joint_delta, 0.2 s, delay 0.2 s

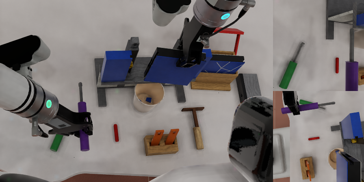R joints 94 91 59 69 89 -103 -192, 313 -19 281, 0 1 -100, 99 -10 0, 20. L joints -30 -55 149 107 -104 -36 -29, 214 163 137, -1 -50 -87, 4 -87 50, 17. Camera -2 201 860, 38 -20 -90, -8 -98 18

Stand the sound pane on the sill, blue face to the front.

R534524494436494504425480 L500500500500500500500483
